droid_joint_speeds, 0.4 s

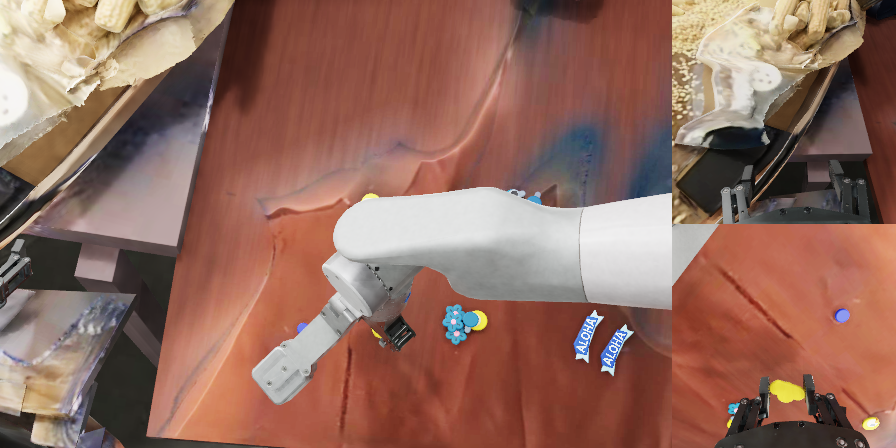R joints 76 24 -108 -93 4 38 61, 354 -52 51, 0 -1 -100, 84 54 -1, 31. L joints 4 15 -21 -116 13 54 -51, 464 314 201, 78 -23 -57, -29 -96 -1, 70. Camera 119 36 1151, 30 -6 -95, -19 -98 0

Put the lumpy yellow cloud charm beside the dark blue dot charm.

[-0.45, -0.42, 0.42, 0.58, 0.24, 0.86, -0.33, 0.70, 0.00, 0.00, 0.00, 0.00, 0.00, 0.00, 0.00, 0.00]
